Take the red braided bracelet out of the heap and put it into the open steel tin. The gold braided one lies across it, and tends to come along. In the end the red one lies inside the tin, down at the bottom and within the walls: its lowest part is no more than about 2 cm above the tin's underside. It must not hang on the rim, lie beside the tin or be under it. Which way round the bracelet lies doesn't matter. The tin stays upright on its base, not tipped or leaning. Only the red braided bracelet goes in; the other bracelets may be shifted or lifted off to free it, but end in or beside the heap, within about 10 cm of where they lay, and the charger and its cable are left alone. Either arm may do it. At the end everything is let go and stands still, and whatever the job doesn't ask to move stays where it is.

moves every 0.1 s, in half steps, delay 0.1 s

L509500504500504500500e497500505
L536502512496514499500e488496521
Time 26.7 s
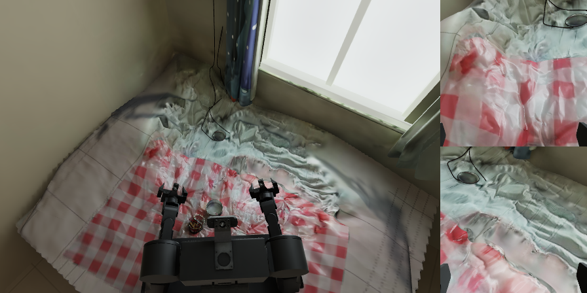C556 R556819408494536593595473517099e584814291 L440820403494536593595532493099e426813283

L569500523493526497500e475492543
L601490536492540500500e457484572
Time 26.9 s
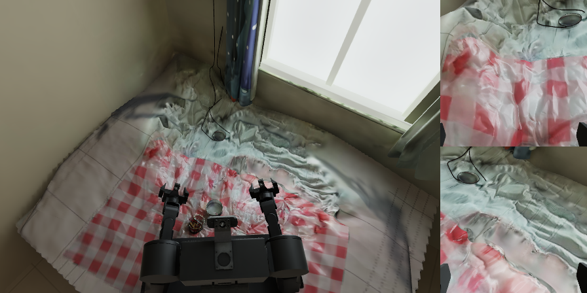C556 R556819408494536593595473517099e584814291 L442821403497537593595530491099e426813283

L614494533488550503500e447476588
L619506520483558508500e441466598
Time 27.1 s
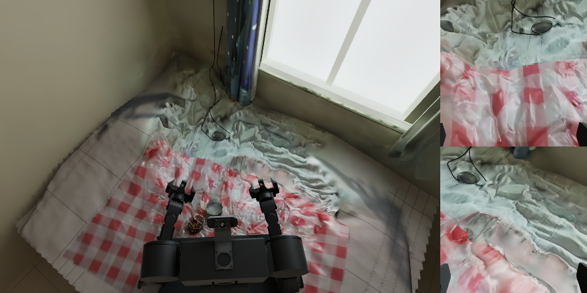C556 R556819408494536593595473517099e584814291 L456819406515540590592528472099e421811292

L615520498478562513500e437454601
L596530482476562520500e434442604
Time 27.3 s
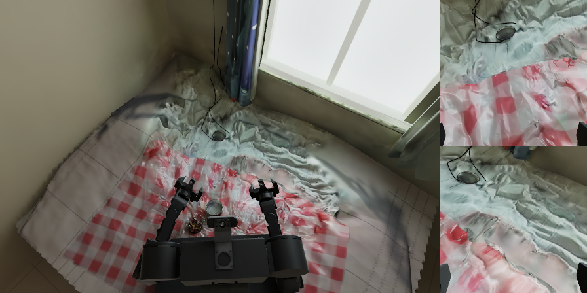C556 R556819408494536593595473517099e584814291 L470819407534546582583527451099e415808301

L570542465471560527500e434430604
L538554450468556532500e436422597
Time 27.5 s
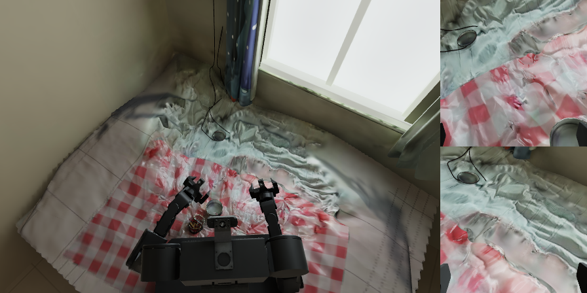C556 R556819408494536593595473517099e584814291 L481821404549555568567526431099e409802311

L503560444469552534500e440416586
L470562439467546536500e445412572
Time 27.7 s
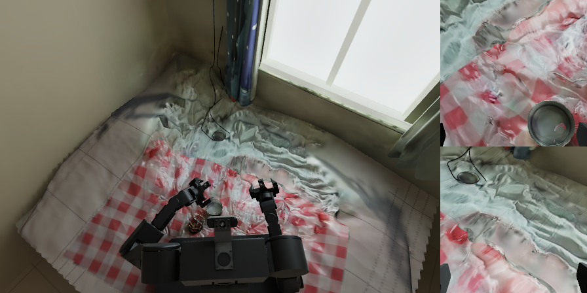C556 R556819408494536593595473517099e584814291 L486826397556567549548522415099e403795320

L442558444468538538500e450414561
L427548449471530535500e456418549
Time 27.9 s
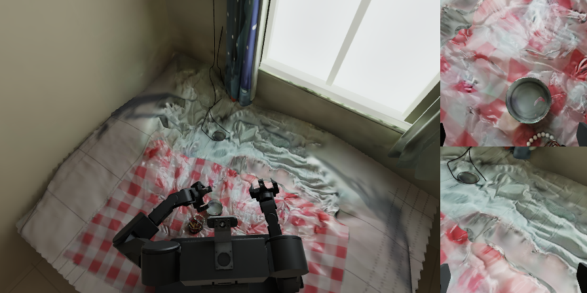C556 R556819408494536593595473517099e584814291 L484831390554578531530516406099e398786327

L420538457474522531500e463426537
L422530465477516526500e469438528
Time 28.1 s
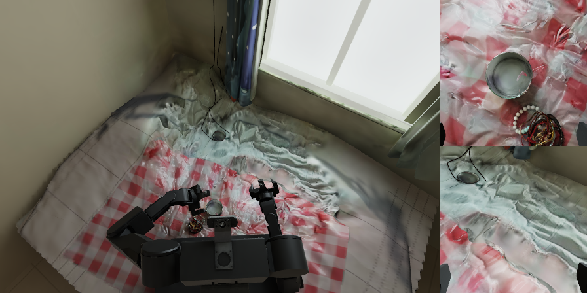C556 R556819408494536593595473517099e584814291 L479835384549586517518509402099e394779332

L433520478482510521500e477452518
L455512490491504514500e488470511
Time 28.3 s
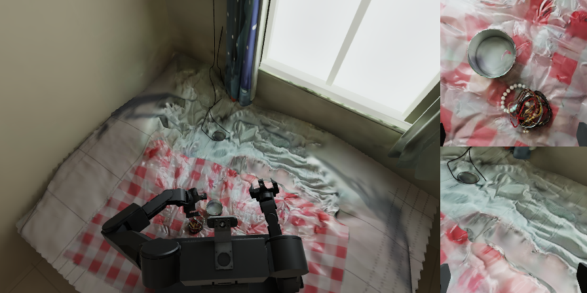C556 R556819408494536593595473517099e584814291 L473837380543590508512503401099e391774334

L475508500496500507500e493486506
L486506501
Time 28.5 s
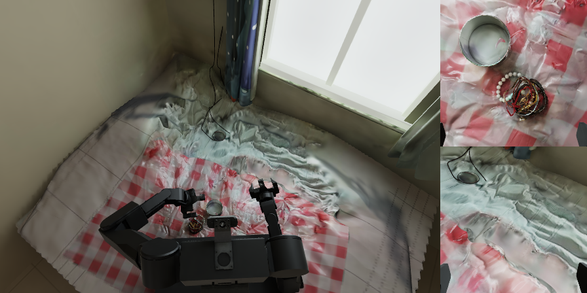C556 R556819408494536593595473517099e584814291 L470838379540591505510501401099e390771335

L489504505
L489502507
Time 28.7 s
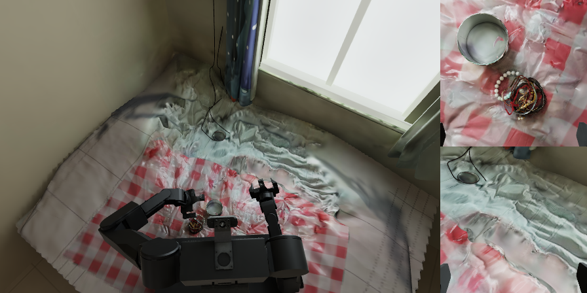C556 R556819408494536593595473517099e584814291 L470838378540592504510500401099e390771335

L489502507
L491502506
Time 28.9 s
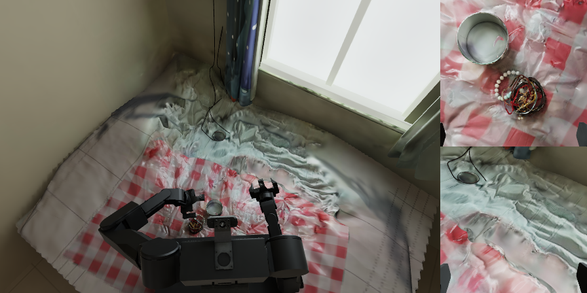C556 R556819408494536593595473517099e584814291 L469838379540592504510500401099e390771335

L491502504
L494502501
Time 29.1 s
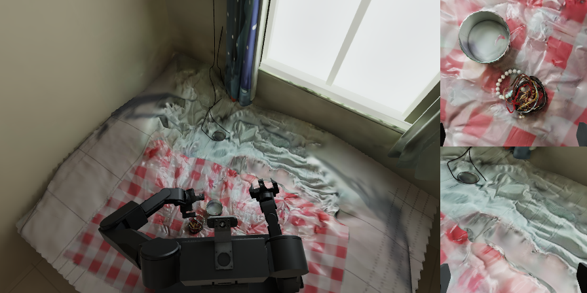C556 R556819408494536593595473517099e584814291 L469838379539592504510500401099e390771335

L496502499
L496500501
hold
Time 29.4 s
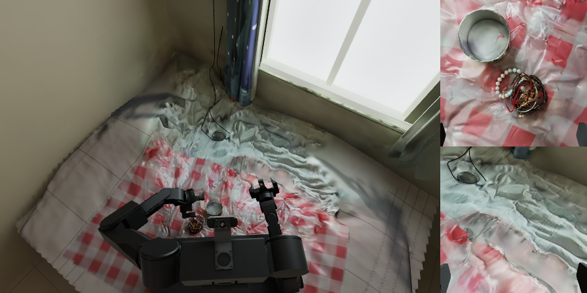C556 R556819408494536593595473517099e584814291 L469838379539592504511500401099e390771335

hold
hold
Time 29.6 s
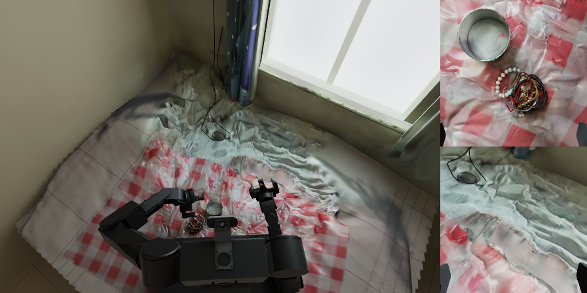C556 R556819408494536593595473517099e584814291 L468838379539592504511500401099e390771335

L491530498496500507460
L483560498493500514460
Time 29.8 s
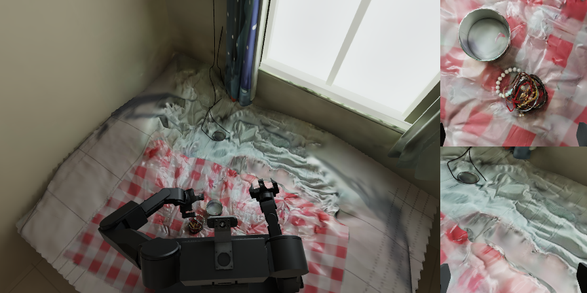C556 R556819408494536593595473517099e584814291 L468839379538592504511500401092e390771335

L484574500490500519460
L497574495489502515460
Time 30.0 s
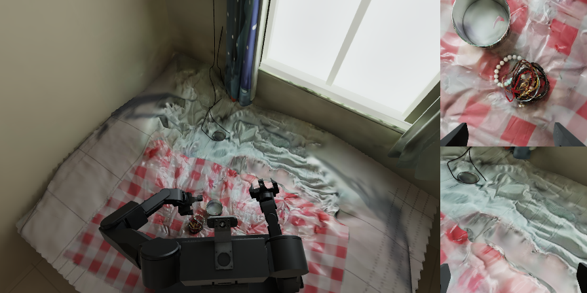C556 R556819408494536593595473517099e584814291 L464845379532595502512498401056e391771336

L501576494489502515473
L493574496489500515490
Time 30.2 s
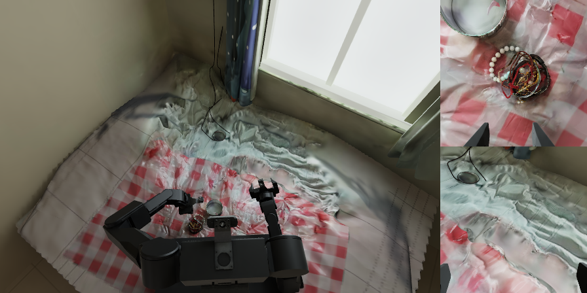C556 R556819408494536593595473517099e584814291 L463852379527596498511495401026e394774338

L490578494490502517500
L492578492488502517500
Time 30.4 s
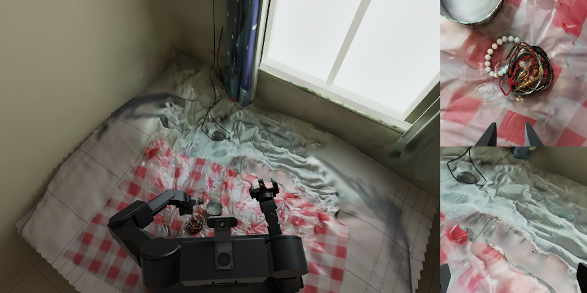C556 R556819408494536593595473517099e584814291 L461859379521598495512492401021e398776340

L498574492489502515500
L503548495494500510500
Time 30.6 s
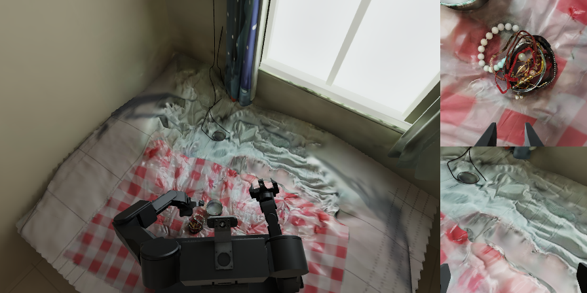C556 R556819408494536593595473517099e584814291 L459866379515598491512489401021e401778342

L505540495494500508500
L506540492494502508500
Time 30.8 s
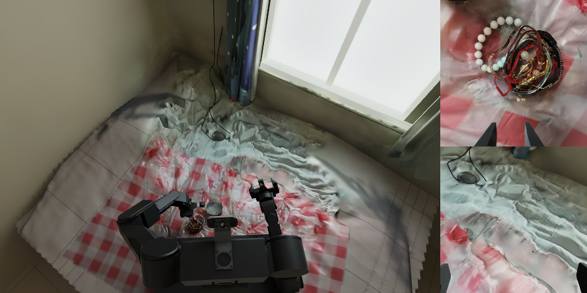C556 R556819408494536593595473517099e584814291 L458870379512599489513488402021e404779344

L509542494494502508500
L513532495495502503500
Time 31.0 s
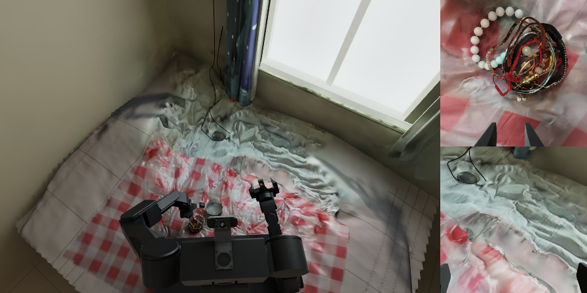C556 R556819408494536593595473517099e584814291 L457873379509599487513486402021e407780345

L509526496497502505500
L509522496
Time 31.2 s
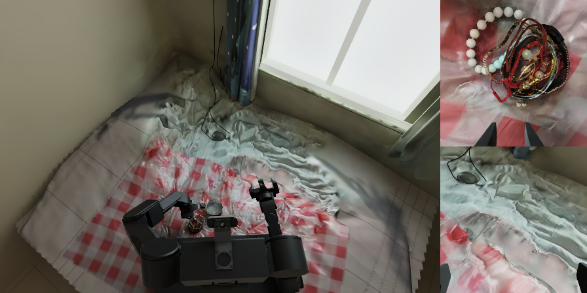C556 R556819408494536593595473517099e584814291 L457876379507599485514484402021e409781346

L513520495499504502500
L515520494497504503500
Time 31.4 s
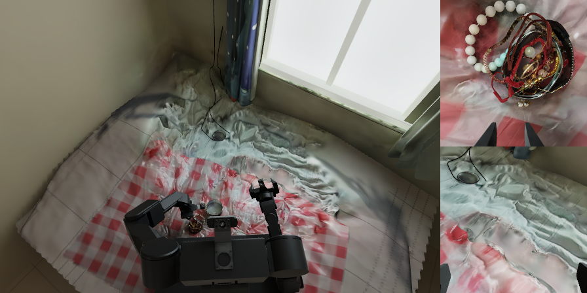C556 R556819408494536593595473517099e584814291 L457877379506599485514484402021e410782346

L515520494
L514518497499502502500
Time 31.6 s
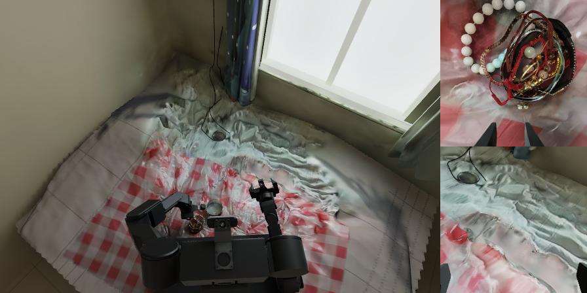C556 R556819408494536593595473517099e584814291 L457879378505599484514483402021e411782347

L512512497
L516506496
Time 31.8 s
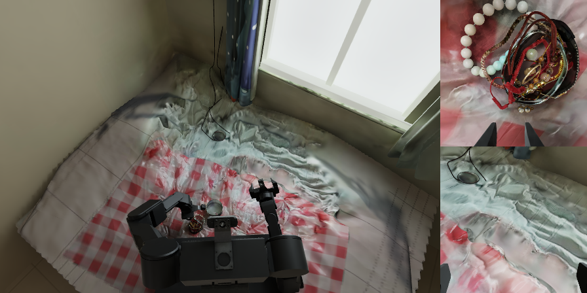C556 R556819408494536593595473517099e584814291 L457880378504599484514483402021e412783347

L518504496
L518502496
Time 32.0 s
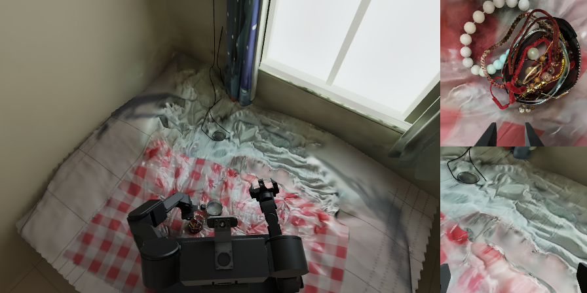C556 R556819408494536593595473517099e584814291 L456881378503599483515483403021e413783348

L518502496
L518502496
L516502496
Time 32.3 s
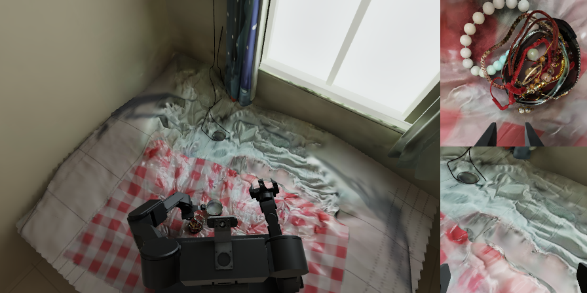C556 R556819408494536593595473517099e584814291 L457881378503599483514483402021e413783348

L511502495
L505502495
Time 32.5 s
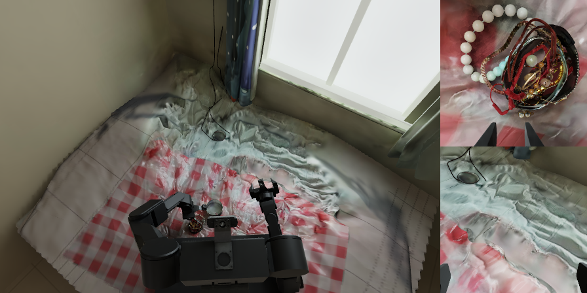C556 R556819408494536593595473517099e584814291 L458881379503599484514483402021e414783348

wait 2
L500512498
L501522496
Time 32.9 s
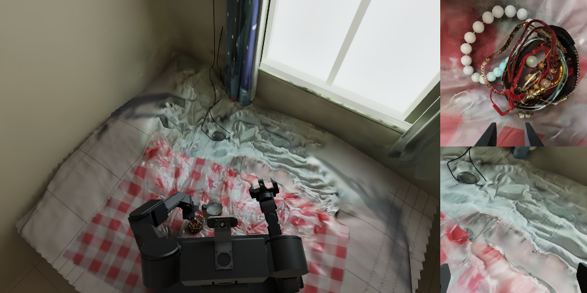C556 R556819408494536593595473517099e584814291 L458881379503599484513484402021e414783348

L503524493
L498524490
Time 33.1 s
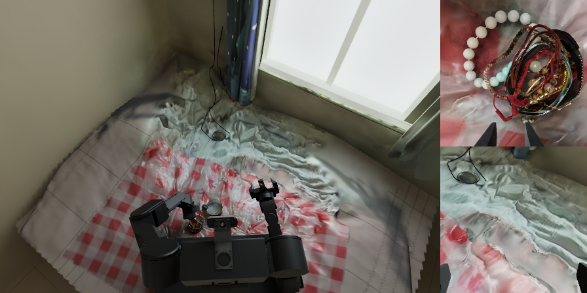C556 R556819408494536593595473517099e584814291 L459882379504599485512484402021e415784348

L493518489
L493520487
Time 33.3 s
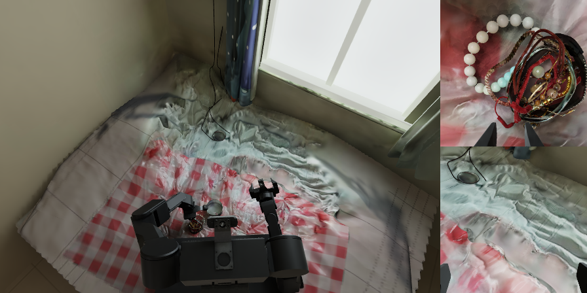C556 R556819408494536593595473517099e584814291 L459883380504599485512484402021e416784349

L497522488
L497524486
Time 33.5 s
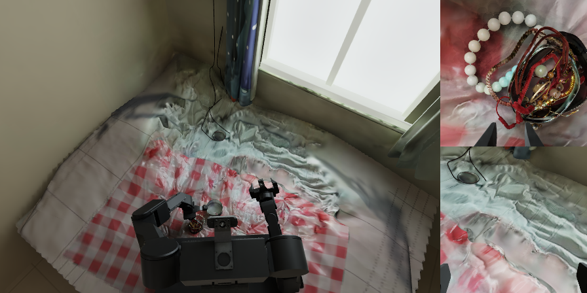C556 R556819408494536593595473517099e584814291 L459884380504599485513485402021e417784349

L497522486
L494518485
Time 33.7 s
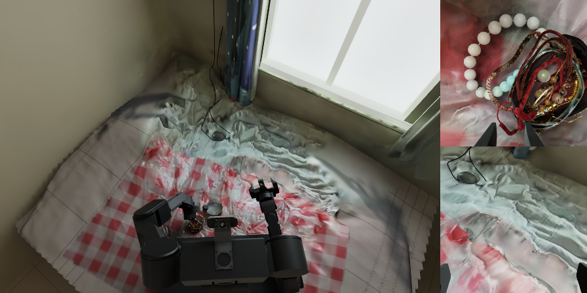C556 R556819408494536593595473517099e584814291 L459885380504599485513485402021e418785349

L494514485
L497510486
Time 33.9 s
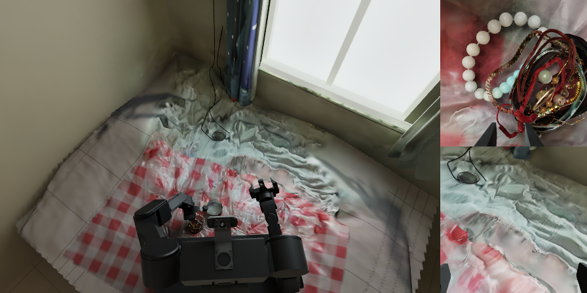C556 R556819408494536593595473517099e584814291 L459886380504599485513485402021e418785349

L497510488
L498506490
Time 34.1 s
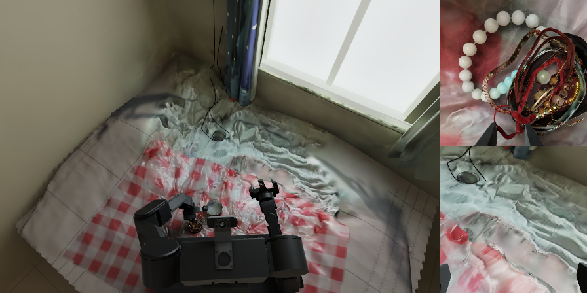C556 R556819408494536593595473517099e584814291 L459887379504599484513484402021e419785349

L499504494
hold
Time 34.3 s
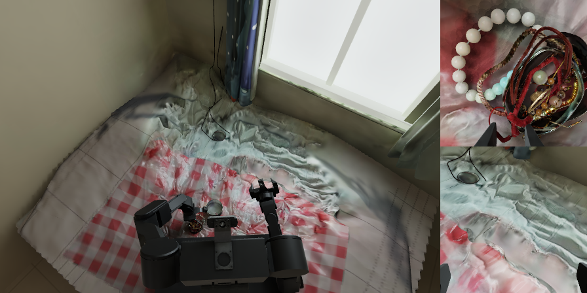C556 R556819408494536593595473517099e584814291 L459887378503599484513483402021e419786349

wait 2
L500500500500500500495
L500500500500500500495
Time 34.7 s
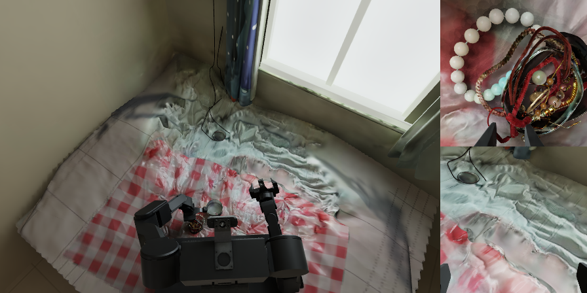C556 R556819408494536593595473517099e584814291 L459888378503599484513483402020e419786349

L500500500500500500495
L500500500500500500495
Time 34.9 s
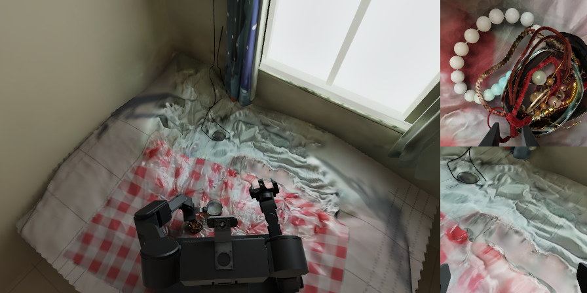C556 R556819408494536593595473517099e584814291 L459888378503599484513483402016e419786349

L500500500500500500495
L500500500500500500495
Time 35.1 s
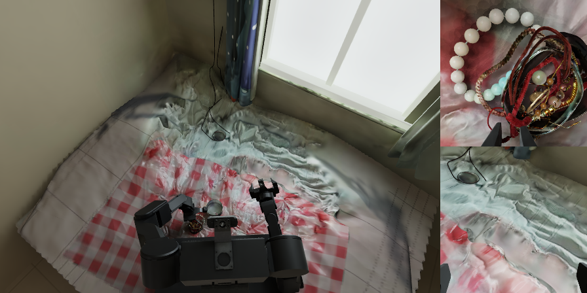C556 R556819408494536593595473517099e584814291 L459888378503599484513483402012e419786349

L500500500500500500495
L500500500500500500495
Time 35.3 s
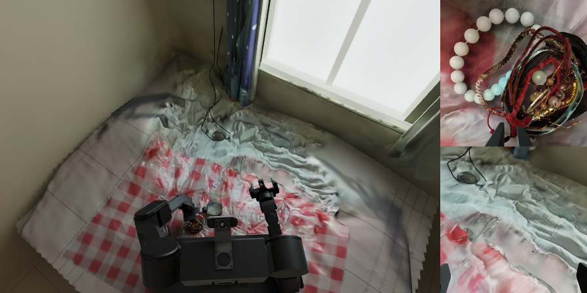C556 R556819408494536593595473517099e584814291 L459888378503599484513483402007e419786349

L500500500500500500495
hold
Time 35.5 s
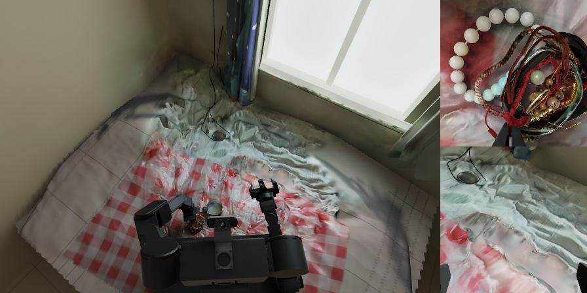C556 R556819408494536593595473517099e584814291 L459888378503599484513483402001e419786349

hold
hold
